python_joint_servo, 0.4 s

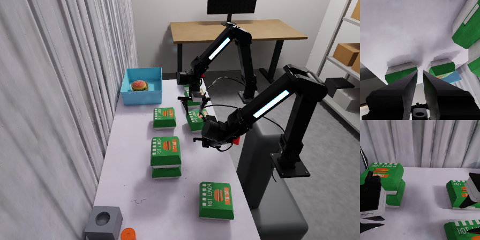R joints 8 110 63 -32 -37 -80, 341 -89 114, 6 62 -78, -99 -3 -10, 60. L joints -6 95 42 -12 33 73, 319 126 111, 32 -59 -74, 95 16 28, 10. Camera 473 818 794, -5 -78 -62, -100 7 0
right.servo_j([0.148, 1.922, 1.107, -0.560, -0.649, -1.398])
right.gripper.move(0.060)
left.servo_j([-0.106, 1.650, 0.725, -0.203, 0.572, 1.278])
left.gripper.move(0.010)

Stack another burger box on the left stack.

right.servo_j([-0.015, 1.899, 1.110, -0.741, -0.595, -1.654])
left.servo_j([-0.337, 1.614, 0.652, -0.031, 0.423, 0.996])
